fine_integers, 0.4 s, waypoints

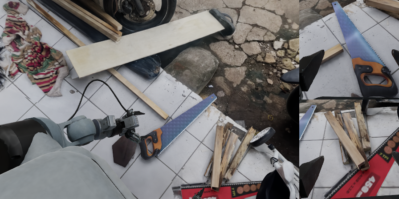R 295 -201 202, 77 16 -62, 20 -98 -1, 98. L 282 182 211, 72 -34 -61, -44 -90 -3, 95. Camera 134 0 1188, 22 25 -94, 75 -66 0
29460,-20123,20222,-27296,-2672,-13241,9823,28197,18172,21083,25983,-6268,12827,9461

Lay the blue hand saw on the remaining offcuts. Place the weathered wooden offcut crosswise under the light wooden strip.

32159,-19303,16398,-27243,-4269,-12249,8252,26345,17255,16933,23395,-12790,10430,7808
